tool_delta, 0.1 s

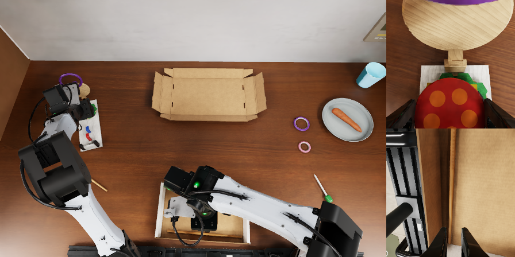R 20 756 60, -1 97 -25, 5 25 97, 14. L -433 821 472, -18 75 63, 96 0 27, 57. Camera 868, -1 91 42, 100 1 0

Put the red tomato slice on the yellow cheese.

R500500500500500500499 L495502503500499500494
